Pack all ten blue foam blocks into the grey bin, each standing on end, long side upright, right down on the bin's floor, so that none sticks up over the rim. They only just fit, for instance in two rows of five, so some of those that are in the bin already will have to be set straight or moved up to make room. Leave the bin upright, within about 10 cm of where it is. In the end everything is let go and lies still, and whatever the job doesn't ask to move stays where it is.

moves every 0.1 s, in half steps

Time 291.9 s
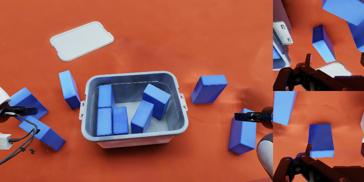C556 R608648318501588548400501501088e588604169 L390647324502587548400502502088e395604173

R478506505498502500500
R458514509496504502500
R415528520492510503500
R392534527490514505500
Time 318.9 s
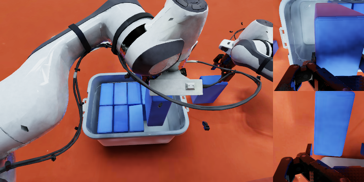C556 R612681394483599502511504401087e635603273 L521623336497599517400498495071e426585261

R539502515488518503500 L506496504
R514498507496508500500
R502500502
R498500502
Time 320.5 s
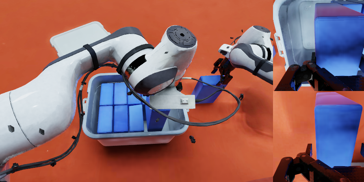C556 R615692396482598499505500400087e636608278 L522645336497599517400498495071e424584259

R496540500 L498594502500500502490
R498524500500500500460 L498604504
R500510502500500500460 L500608506500500502490
R502498502502500498460 L500608506
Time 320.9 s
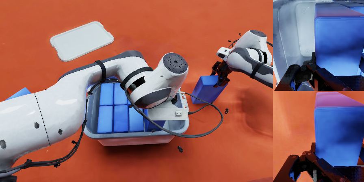C556 R614696396482598499505500400072e637609278 L521666337495599516400496495071e424585261

R500498500500498498460 L500606506500500504490
R500500498500498498460 L498602506
R502500498500500500460 L498600504
R502476498500500500460 L496578506
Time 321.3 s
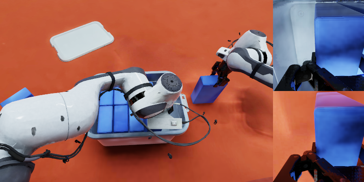C556 R614696396482598499506500400071e636608278 L521687337494598516400495495071e427588267

R500450498 L494558504
R488400497502512498490 L496534502
R476372494502522496490e448438471 L494528502
R457358489504536494490e431424460 L484516501
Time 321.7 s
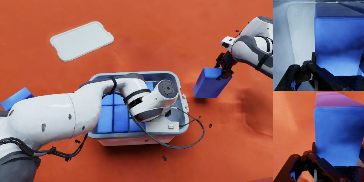C556 R612679396484599502497502400071e632603275 L520694338494598517400495495071e427589268

R447362487504546494490 L476508502
R437372486506554496490 L482502499502500500514
R433378482508558497490 L490504499500500500508
R422380477508560499490 L498504500500500500508
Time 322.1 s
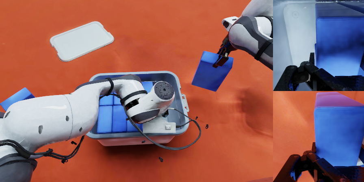C556 R600651394491599512459507409071e617589266 L517695338494598517400495495077e426588267

R414384474508562499490
R406394470506562504490e411466458 L500480500
R400400471506562506490 L502456500
R387420463505562508490 L474432502498502500500
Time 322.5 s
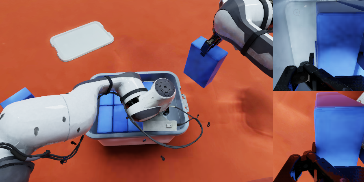C556 R580628388497598520422510438071e600582257 L518691338495598518400495495079e426587266

R379436458501560508490 L448428503498506500500
R373466452497554510490 L401444513500512498510
R370480450497552510490 L375458512500516498510
R389504455495542508490 L357474514500516496507
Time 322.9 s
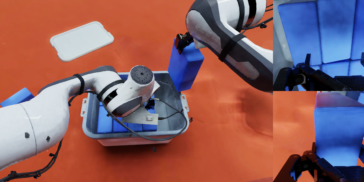C556 R550619377498598520402502479071e591580254 L497677342496598518400495504088e416580250

R401514460494534506490 L359478515500516496500
R434516476496524506490 L361484515500518496500
R455514487498514504490 L363488515502518494500
R482506495500506502490 L361490515502516494500
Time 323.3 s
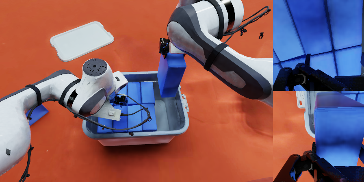C556 R538622372498598517400499495071e589580254 L467673346501598519401498516088e409577233

R492500499 L361494515502516496500
L361496517502518496500
L361498519502518496500
L359500517504516496500
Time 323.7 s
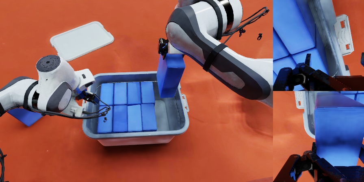C556 R537622372498598517400498495071e589580254 L437672350505598521404499528088e403577225

L363502517504516496500
L365504517504518496500
L361508517502518496500
L361510519504516496500
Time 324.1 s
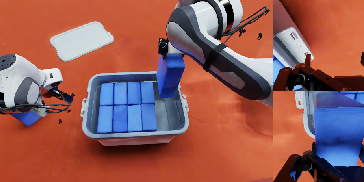C556 R537622372498598517400498495071e589580254 L411673353509597522408500539088e399577223

L363512519504516494500
L365514523504516496500
L363516523504516496500
L363518523504518496500
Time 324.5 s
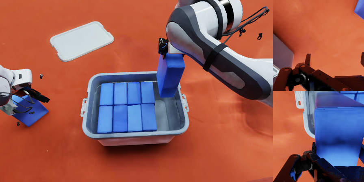C556 R537622372498598518400498495071e589580254 L378676357514596524413500550088e394577231

L363518521504518496500
L363516521504516496500
L365518523504516496500
L377516522504516496500
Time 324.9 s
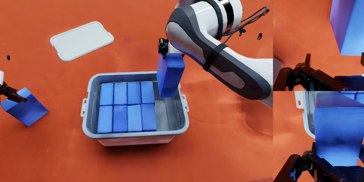C556 R537622372498598518400498495071e589580254 L349679361519595525420500560088e391578245

L389514521504514496500
L425506517504510496500
L447506510502506498500
L480502503
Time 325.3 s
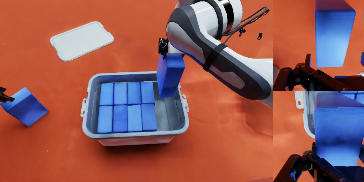C556 R537622372498598518400498495071e589580254 L334681364522594526424500565088e389581257

L496500502
hold
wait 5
R500522500 L502520500
R502542502 L504542502
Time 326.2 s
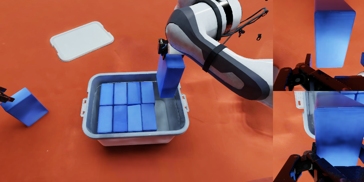C556 R537624372498598517400499495071e589580253 L334683364522594525424501565088e389581258

R502566502 L504558504
R502572502500502502490 L505556510
R502578500 L505544508
R502578500 L502540506
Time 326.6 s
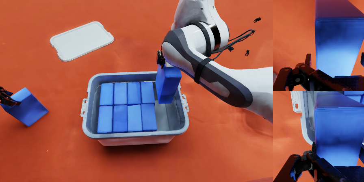C556 R537637372497598517400498495071e587580250 L335693365522594525424501565088e389583263

R502586502 L500524504502500500460
R502592504 L500510502502500500460
R502602506500502504490 L498500502502500500460
R501606510 L500500500500500500460
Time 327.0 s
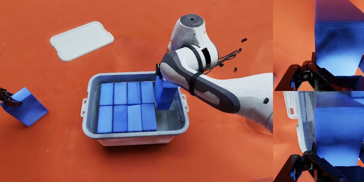C556 R537656372496598517400497496071e588580251 L335696365522594526424500565071e389583264

R499608510500500504490 L500500500500500500460
R499608510 L500500500500500500460
R501604510e525516546 L500478500500500500460
R499602510500502502490e519520547 L502454500
